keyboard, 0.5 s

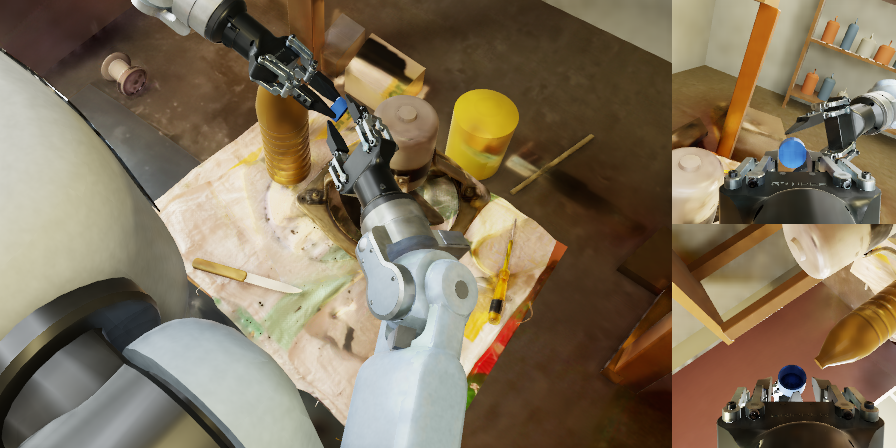R 6 628 549, -30 12 95, -51 82 -27, 44. L -2 627 560, 78 33 -53, -45 -31 -84, 30. Camera 959, 0 86 52, 100 0 0

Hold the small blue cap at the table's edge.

R> f1 x20 L> x8
